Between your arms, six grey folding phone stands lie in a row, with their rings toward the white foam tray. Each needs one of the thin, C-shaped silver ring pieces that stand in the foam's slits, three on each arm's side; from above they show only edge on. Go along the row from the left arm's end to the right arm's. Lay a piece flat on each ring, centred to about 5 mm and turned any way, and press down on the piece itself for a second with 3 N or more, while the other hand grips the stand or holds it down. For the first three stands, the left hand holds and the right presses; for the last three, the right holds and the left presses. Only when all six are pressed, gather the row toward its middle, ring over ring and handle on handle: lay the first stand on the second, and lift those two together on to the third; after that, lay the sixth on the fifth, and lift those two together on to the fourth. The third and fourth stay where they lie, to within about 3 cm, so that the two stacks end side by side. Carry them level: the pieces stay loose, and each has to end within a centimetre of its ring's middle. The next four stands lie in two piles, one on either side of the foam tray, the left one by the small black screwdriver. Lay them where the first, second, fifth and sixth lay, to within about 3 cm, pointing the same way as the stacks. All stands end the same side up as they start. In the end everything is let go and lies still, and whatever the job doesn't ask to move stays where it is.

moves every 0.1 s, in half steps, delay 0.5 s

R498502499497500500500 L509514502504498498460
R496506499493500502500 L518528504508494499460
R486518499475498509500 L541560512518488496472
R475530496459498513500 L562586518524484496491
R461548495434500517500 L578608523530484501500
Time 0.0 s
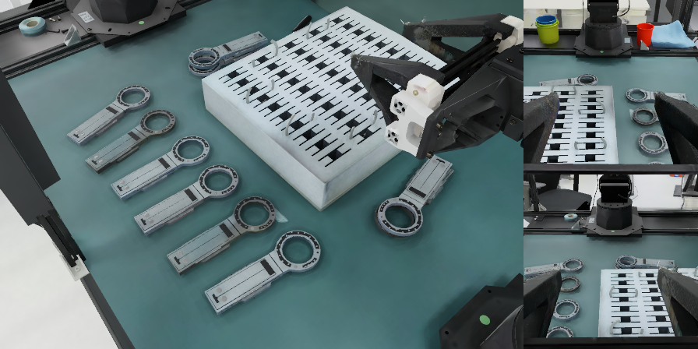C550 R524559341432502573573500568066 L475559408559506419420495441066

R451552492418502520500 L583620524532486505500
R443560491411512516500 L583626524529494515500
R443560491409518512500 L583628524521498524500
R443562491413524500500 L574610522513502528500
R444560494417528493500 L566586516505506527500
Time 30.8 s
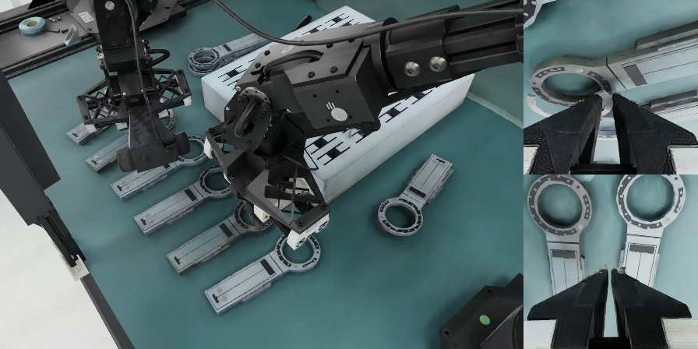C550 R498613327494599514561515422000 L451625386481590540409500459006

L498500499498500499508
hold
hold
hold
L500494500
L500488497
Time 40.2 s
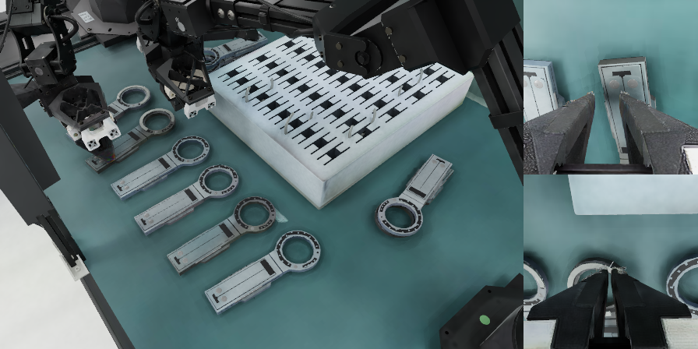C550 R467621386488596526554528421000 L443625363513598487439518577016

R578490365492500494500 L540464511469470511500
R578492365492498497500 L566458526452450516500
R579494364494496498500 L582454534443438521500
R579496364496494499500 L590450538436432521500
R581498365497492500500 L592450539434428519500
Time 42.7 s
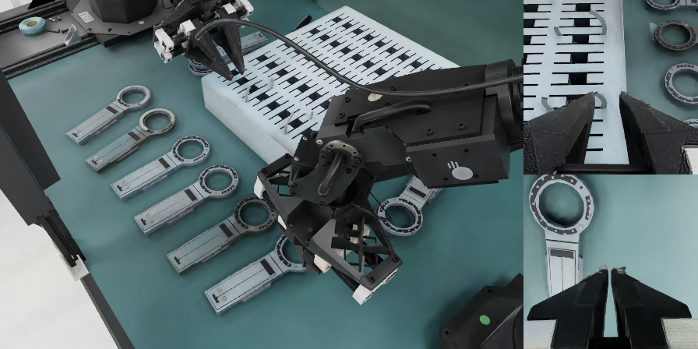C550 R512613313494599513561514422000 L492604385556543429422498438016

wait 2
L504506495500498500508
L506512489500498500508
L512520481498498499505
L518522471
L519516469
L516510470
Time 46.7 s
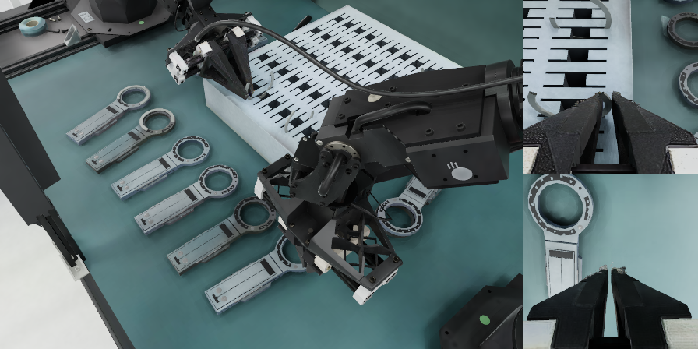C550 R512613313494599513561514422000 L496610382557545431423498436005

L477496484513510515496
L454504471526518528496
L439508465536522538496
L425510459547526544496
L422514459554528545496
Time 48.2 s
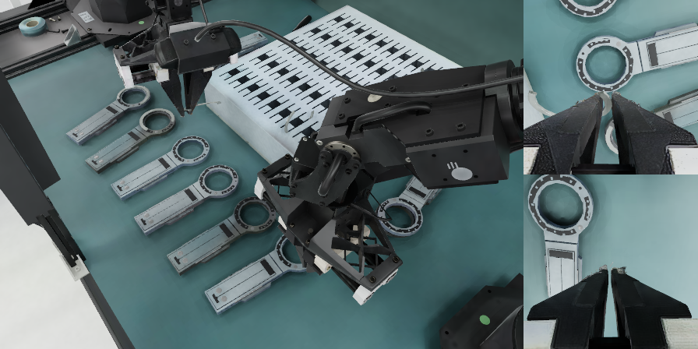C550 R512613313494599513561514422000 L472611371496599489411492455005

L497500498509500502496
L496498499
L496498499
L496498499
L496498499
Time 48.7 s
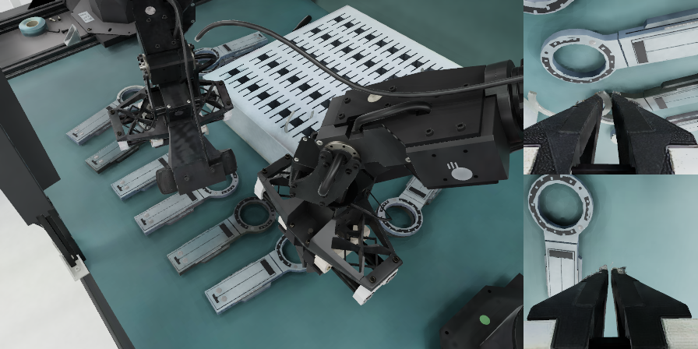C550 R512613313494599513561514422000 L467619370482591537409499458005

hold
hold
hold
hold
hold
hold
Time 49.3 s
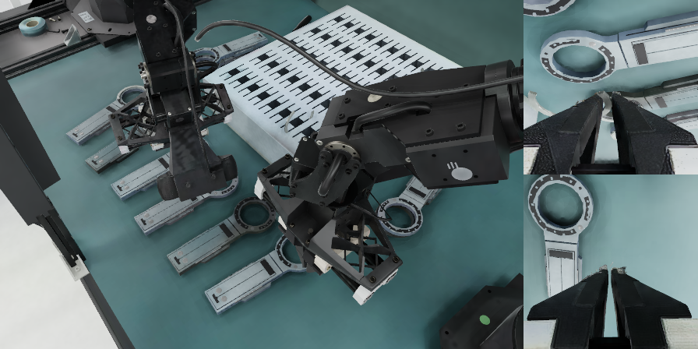C550 R512613313494599513561514422000 L467619370481590539409500458005

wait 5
L500506500
L497514500
L494526501
L493532502
L492532507
L494528508
L497522510
L497516510
L497510510
L497508510
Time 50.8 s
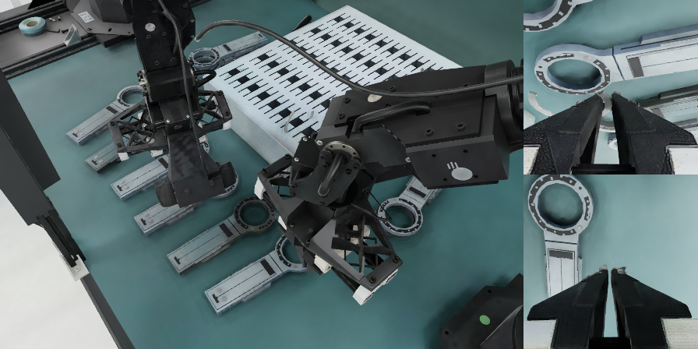C550 R512613313494599513561514422000 L467622369482591538409499458005

L495508509
L498508509
L498506506
L498504503
L499502504
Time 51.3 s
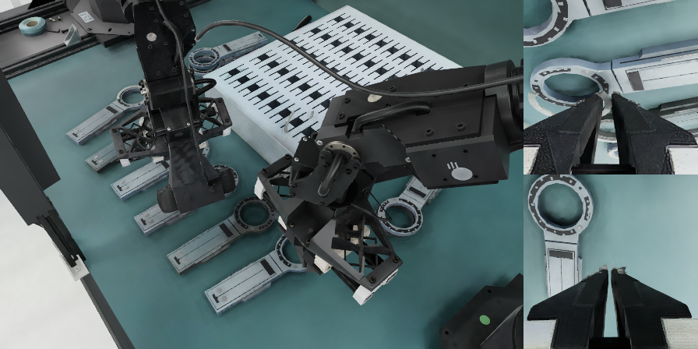C550 R512613313494599513561514422000 L466624369482591538409499458005

hold
hold
L500500500500500500514
L500500500500500500512
L500500500500500500508
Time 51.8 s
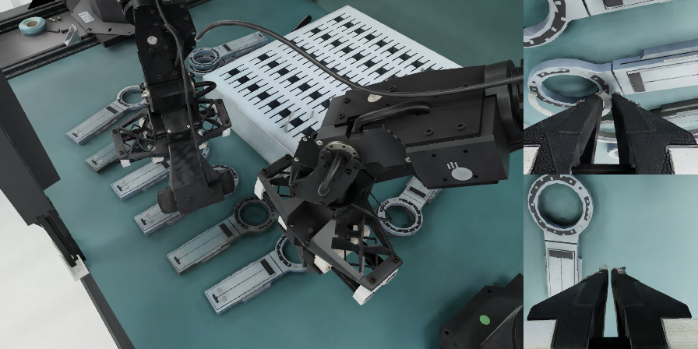C550 R512613313494599513561514422000 L466625370481590540409500458005

hold
hold
hold
L498496499
L500492500
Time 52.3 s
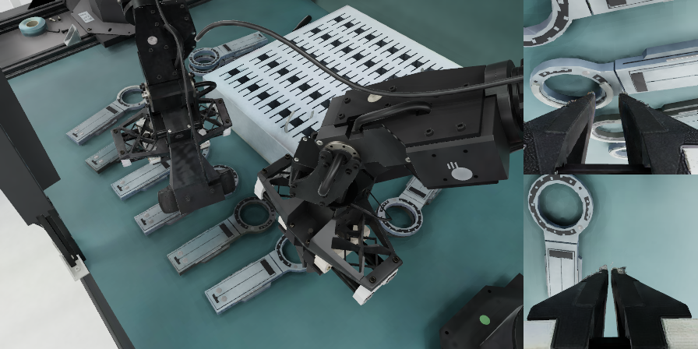C550 R512613313494599513561514422000 L466625370482590540409500458015

L500480500495504496500
L498468499491508493500
L497458498474524482500
L498452493455536473500
L496456489438550462500
L495466491429558454500
R489498514500502500500 L493470489426564452500
R481498528500504500500 L491472488426566452500
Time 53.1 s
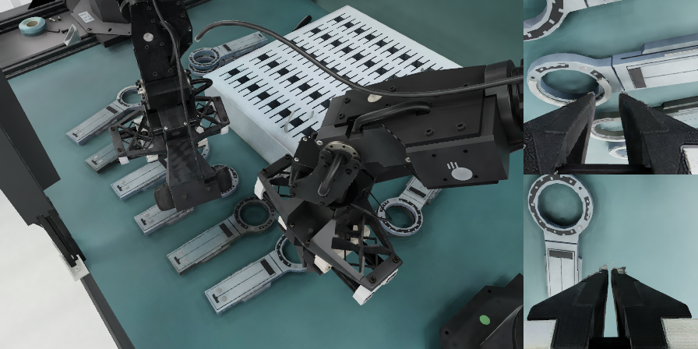C550 R512613313494599513561514422000 L466624371485591538408501461015

R456492562503506502500 L489478479442572454500
R437490593506510505500 L483480469458578457500
R423488618508510506500 L476488453487586459500
R414488629509508507500 L469492443508590458500
R409486635511504509500 L470502438522584459500
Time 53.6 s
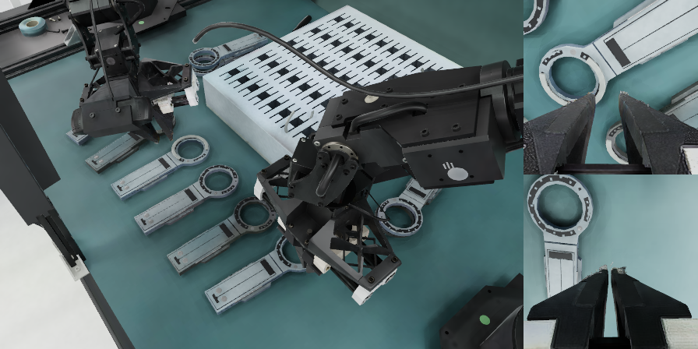C550 R512613313495599513561514422000 L464619369519598492402519495015

R410484638513502510500 L469508433525578461500
R409482639516500512500 L479512443519558469500
R410480638517500514500 L486514456513540480500
R417484625517498514500 L495510471506520489500
R423486615516498512500 L502506481501506496500
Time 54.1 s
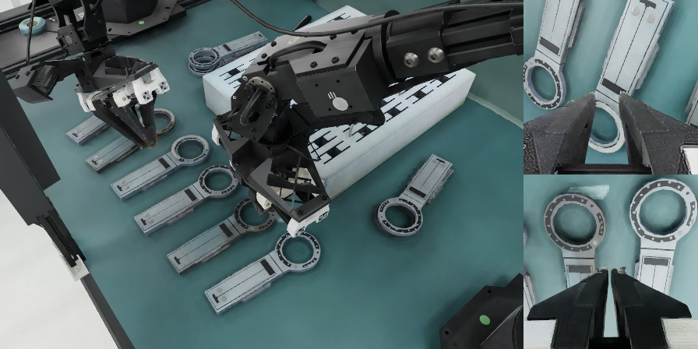C550 R497613334493598517556518419000 L460617361530586460427548548015

R441494586513498510500 L504500485
R455498561509498507500 L502496484
R472492536508498506500 L504496485
R481486524506500505500 L501494486
R488480519506500505500 L501492486
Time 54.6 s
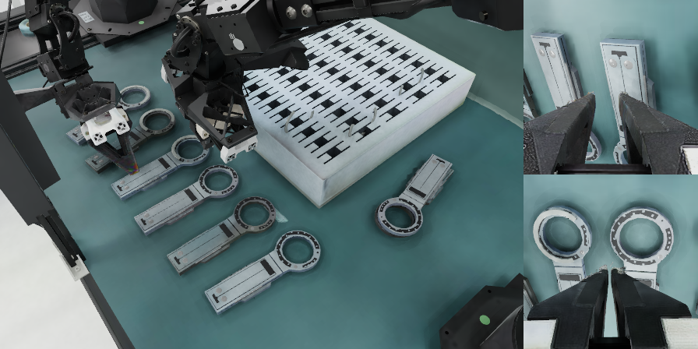C550 R479613361487596525555528421000 L455621353531587460458550576015

R490476513505500507500 L501492486
R491474511505500507500 L503494490
R493476512505500507500 L501498493
R496474512505500507500
R496476512503500505500
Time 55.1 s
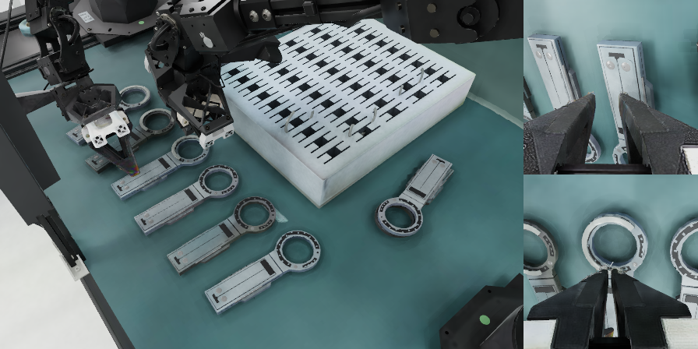C550 R472617370486595528555531422000 L455621352531587461459549576015

R495476509505500504500
R493478505
R495480503
R496484502
R497490500
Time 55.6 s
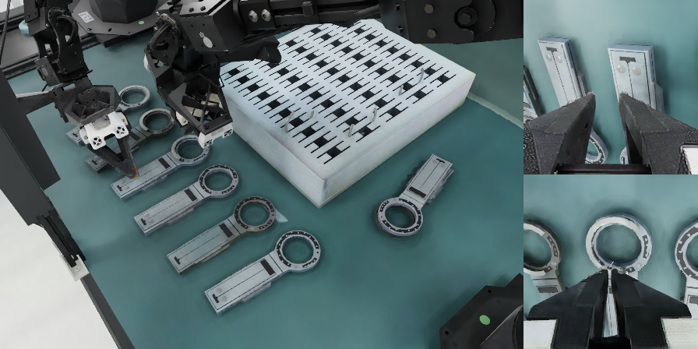C550 R472617371485595528554532422000 L455620351531586459459551576015

R497498498
hold
hold
hold
R503508502 L498504499
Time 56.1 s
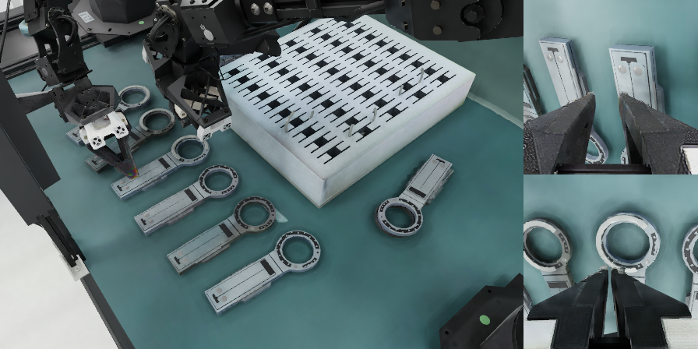C550 R471614372484594530554534423000 L455620351531586459459551576015

R507518508 L498510499
R516540515 L496520499
R527562521 L496526499
R531574519 L494526501
R531578512494500495500 L493522505
R521570499494500495500 L495518506
R516564492494500495500 L494518511
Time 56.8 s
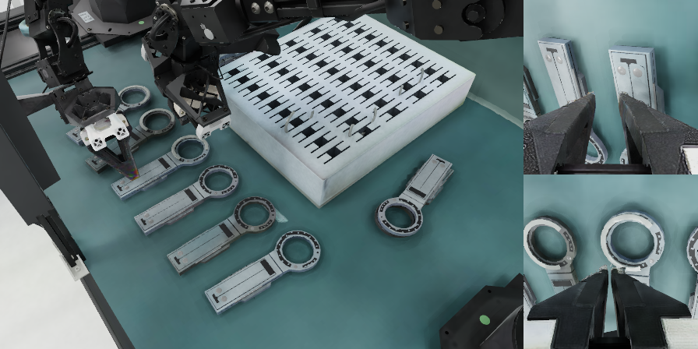C550 R471614373482593531554536424000 L456621350531586459458551575015

R514558488495498493500 L496516512
R517556488495500493500 L496518515
R515546487494500495500 L493518515
R517542488494500495500 L496516515
R514538488494500495500 L495516513
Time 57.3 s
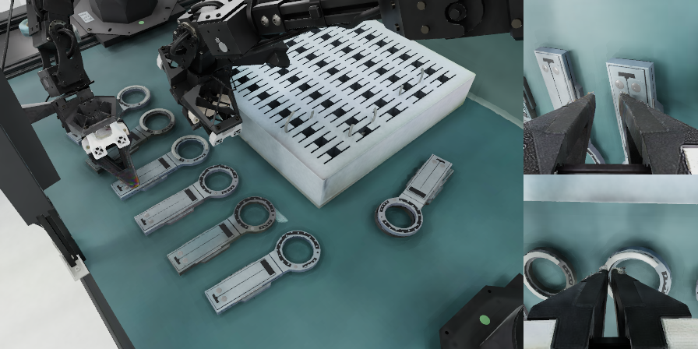C550 R474622377481593532553537424000 L455624349531585458458552574015

R515534491495500493500 L496516515
R515534491495500493500 L496516515
R513532490495500493500 L495516513
R513532490494500495500 L496514515
R511524493 L496514515
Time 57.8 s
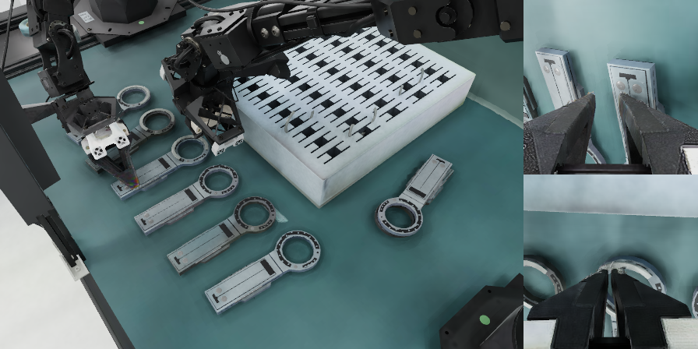C550 R474625377481593532553537424000 L455624349531585457459553574015

R511522493 L496516515
R509520495 L496516515
R508520493 L496516515
R508520493 L497514513
R509520492 L496516515
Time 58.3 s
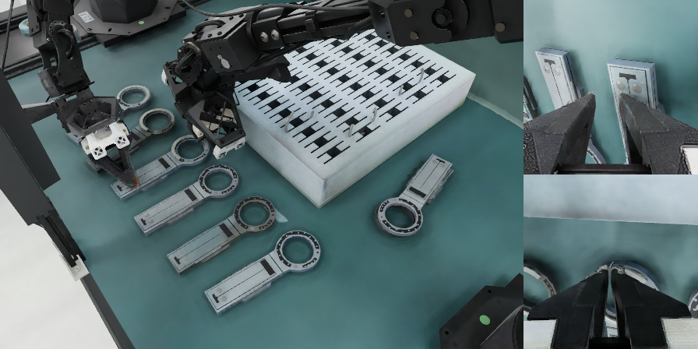C550 R474627376482593532554536424000 L455624349531585457459553574015

R508520493 L496518515
R509520492 L496514515
R509520492 L496516515
R508518493 L495514513
R508518493 L496516515
R507512495 L495516513
R507510495 L495514513
R506492499 L496510512
R503474500 L496504512
R512446501508490496500 L497486513
R516418505521480499500 L499466512
R539396502544460499500 L506442528
R558390497559442496500 L512422540
R577394492572426493500 L519426566493490505500
R589402491577418492500 L526442587493480509500
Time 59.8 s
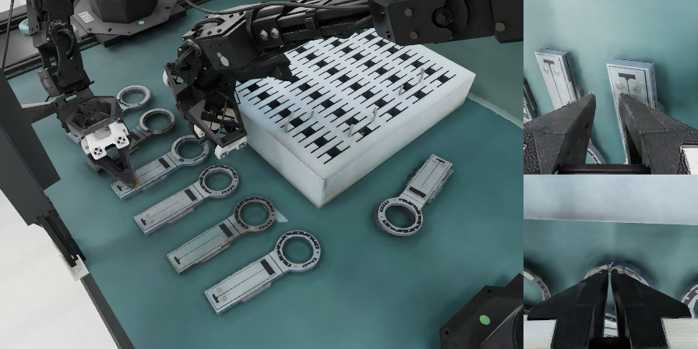C550 R476626375484594530555533423000 L455624349531585458459552575015

R602428486574418487500 L520464584491458518500
R614450488569424483500 L508478575486442527500
R624478485563432478500 L493492563486428534500
R620496480557440476500 L490496555483422538500
R581502485539464482500 L494500536490448523500
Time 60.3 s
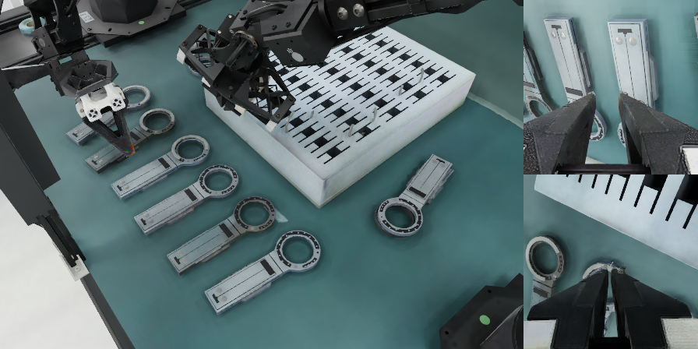C550 R487606375471579554579551467000 L456613357530586459457551575015

R582508486537474486500 L490502535490448523500
R596514481541470484500 L486502540487434530500
R618524486542470482500 L481502546486422534500
R619532484538472481500 L479500547486420534500
R588532482523476487500 L477502548487418533500
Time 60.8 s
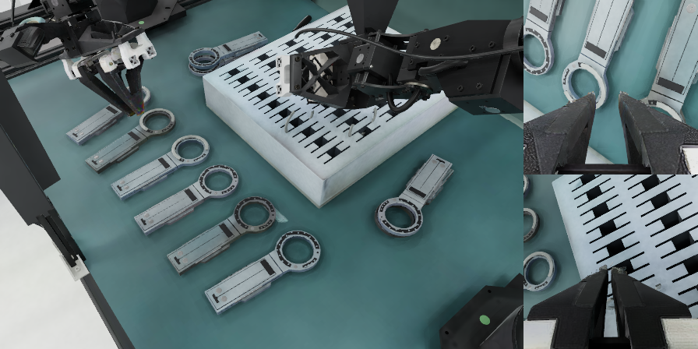C550 R512597372448556565585535538000 L456610372529589464418542538015

R565534482512482491500 L479502547490416533500
R531526486502490497500 L477504548491416531500
R512520491 L477504548492416529500
R499514494 L479504550492416529500
R500510497 L477506548493416528500
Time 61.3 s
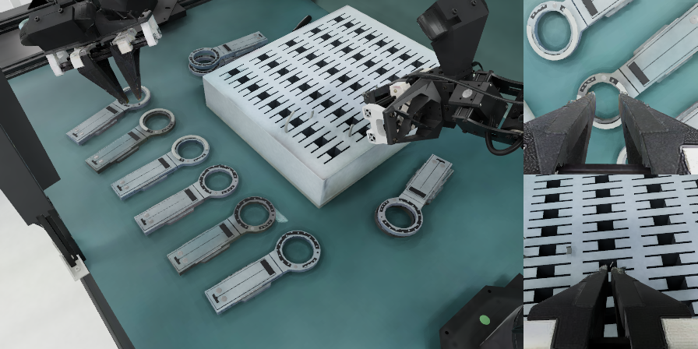C550 R534600369440543567577507564000 L453611381526592469404521480015

R500510497 L479506550496416528500
R498510499 L479506550497414526500
R498508499 L480506551499414524500
R501508498 L482508552501412524500
R501506498 L483508550503412522500
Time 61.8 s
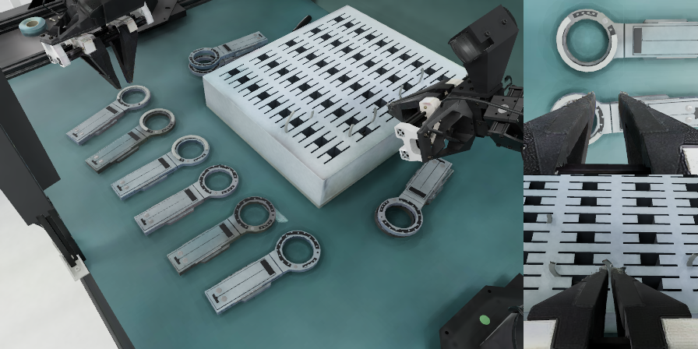C550 R540602367437542565573501569000 L446611391521595477439495421015

R500504500 L484510553506412522500
R500504500 L486508547505420519500
L490508545506430515500
L493508535507454511500
L497508526507472508500
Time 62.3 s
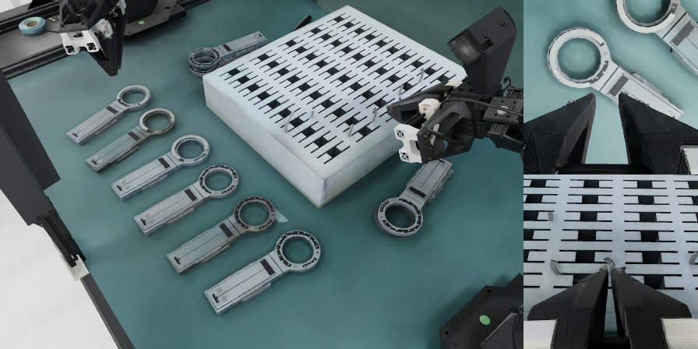C550 R540603367437543565573502569000 L439611399514598486507485401015

L502508520505486504500
L503508515504494501500
L504510514506498499500
L503508512
L503508512
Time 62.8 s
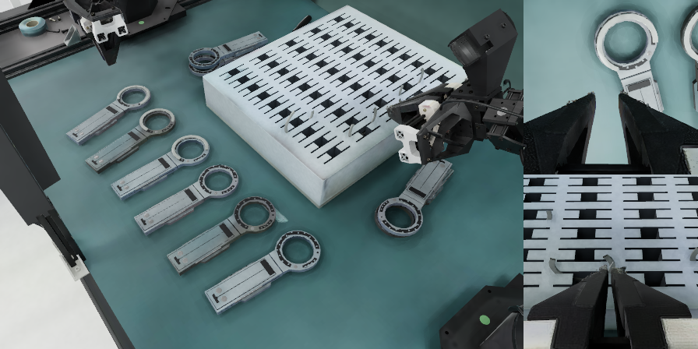C550 R540604367437543565573503568000 L435611405507599492558490419015

L503508512
L503506510
L504506508
L503504505
hold
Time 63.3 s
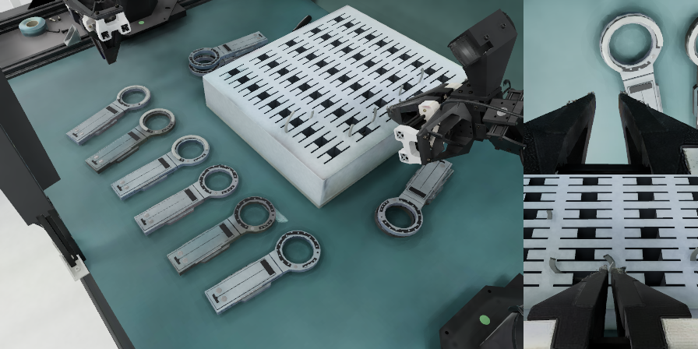C550 R540604367437543565573503568000 L435611405506600493561490422015

hold
hold
hold
hold
hold
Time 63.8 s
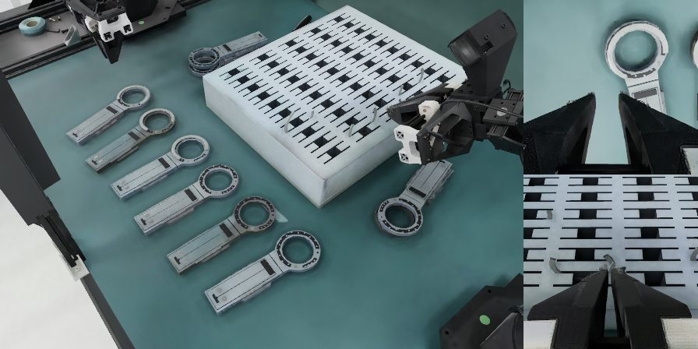C550 R540604367437543565573503568000 L435612407507600494562492422015

R500500500500498500524
R502500501500498500524
R500498500500500500517
R503498502
R503496502
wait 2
R497502508
R495508513503502500500
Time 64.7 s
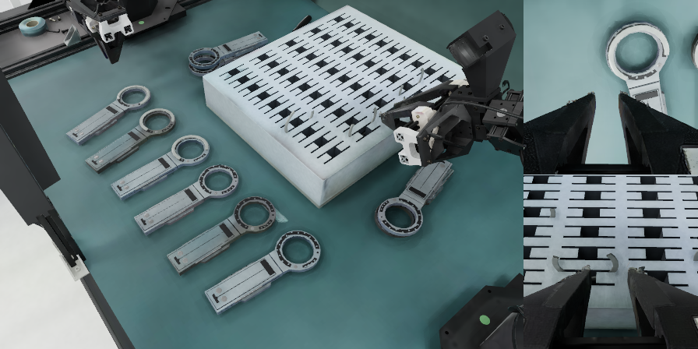C550 R540604367437543564572503569024 L435612407507600495562492422015

R486518522
R477524526502502501500
R475520526
R477518523
R482510516
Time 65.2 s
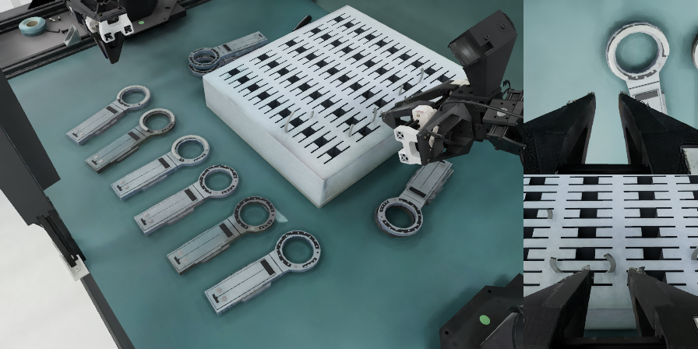C550 R540604367438543565573503568024 L435612407507600495562492422015

R487504510
R488500506
R489498504
R489496504
R489496504
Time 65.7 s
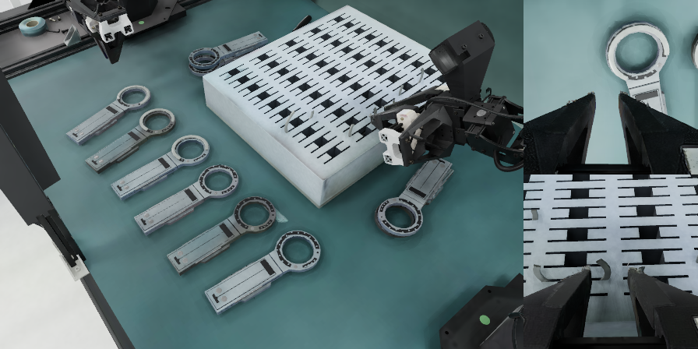C550 R538609372439543567575504566024 L435612407507600495562492422015

R489496504
R493498502
R496498502
hold
hold
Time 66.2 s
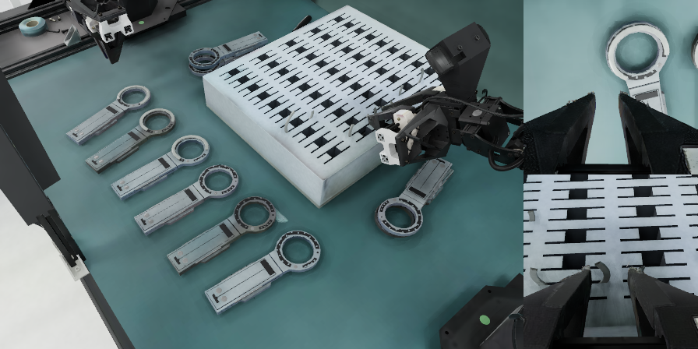C550 R537610372439543567575504566024 L435612407507600495562492422015

hold
hold
hold
hold
R500502500498500499477
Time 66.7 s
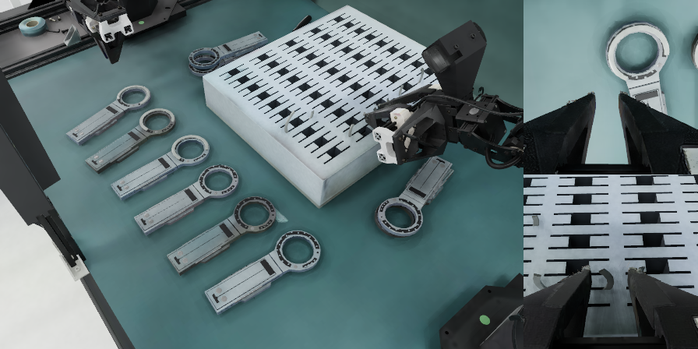C550 R536610373438542567574503567024 L435612407507600495562492422015

R500500500500500500477
R500500500500500500489
hold
hold
hold
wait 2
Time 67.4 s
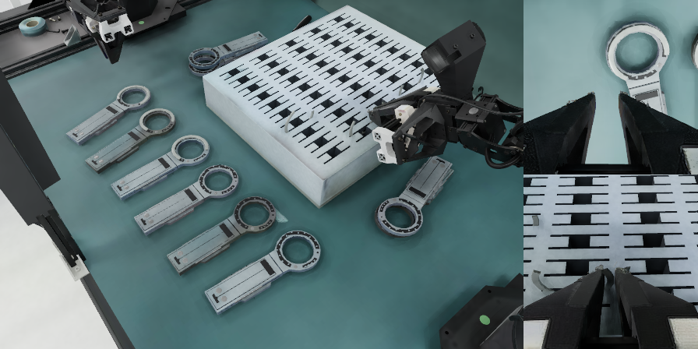C550 R536610373438542566574503567005 L435612407507600495562492422015

R501498498
R501494498
R501478498
R500466500
R500452503
R500446503
R499450504502498497496
R499458504504498495496
R482460501510496485496
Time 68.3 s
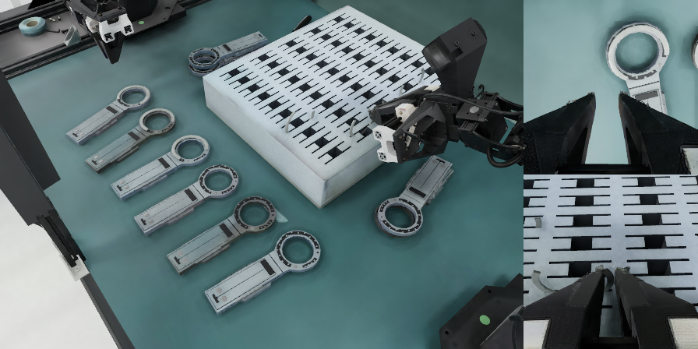C550 R536608372438543566574504567005 L435612407507600495562492422015

R466460498514494476496
R431454491516490460496
R410450488516488447496
R386458484509486441496
R376470479501488437496
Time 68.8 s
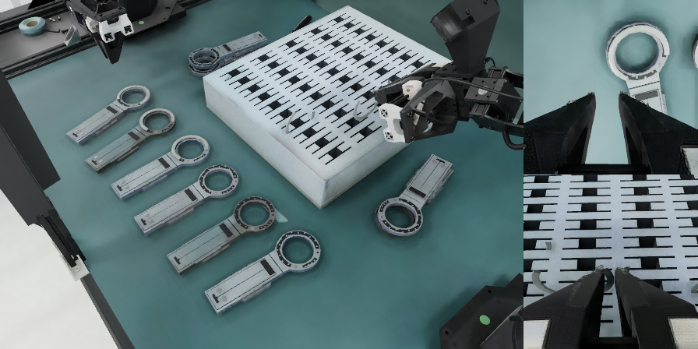C550 R536599372439544566574502567005 L435612407507600495562492422015

R380488482490492431496
R384506483483496428496
R404532483467504426496
R418550484455510424496
R436568485440514425496
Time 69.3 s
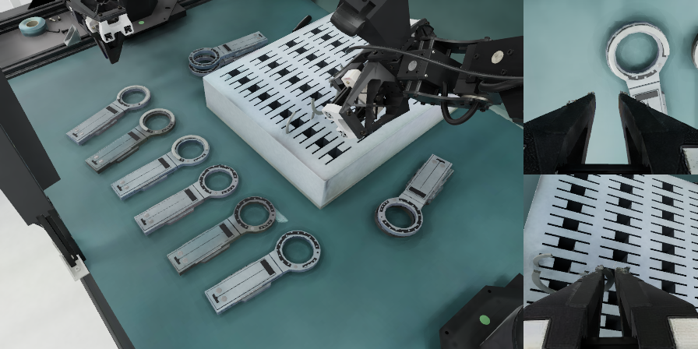C550 R517592368451558565561470573005 L435612407507600495562492422015

R446576485430516427496
R453576486423512437496
R453570489417510447496
R463552492429508464496
R478534498444508477496
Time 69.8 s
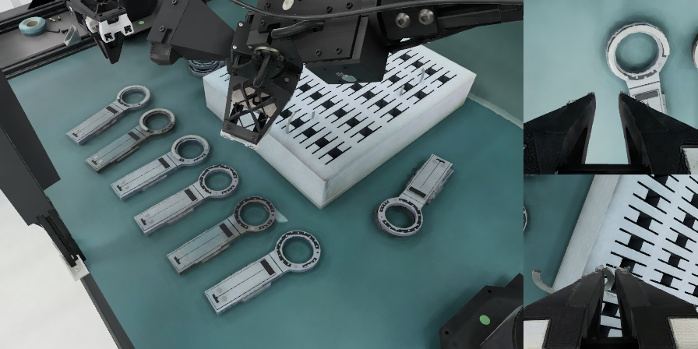C550 R495601364493588547537459583005 L435612407507600495562492422015

R491508505469506491496
R497492508487504497496
R500482510
R503480510
R503480510
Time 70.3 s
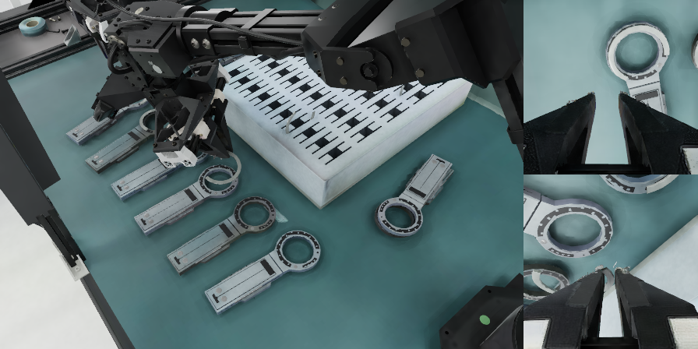C550 R485621358537593492530497595005 L435612407507600495562492422015

R503478510
R503478510
R504482508
R504484508
R501486506
